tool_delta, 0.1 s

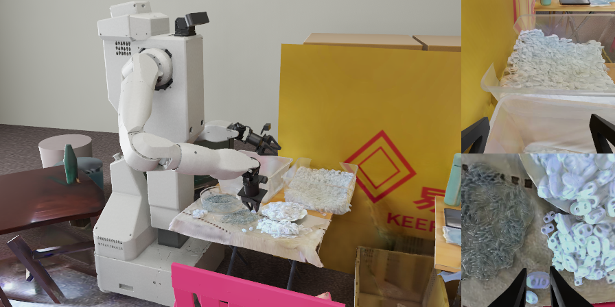R 96 829 1616, 12 96 26, 87 2 -49, 20. L 221 721 2016, 88 37 -30, -33 1 -95, 89. Camera 902, 0 34 94, 100 0 0

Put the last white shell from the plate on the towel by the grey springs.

R472477501499497495495
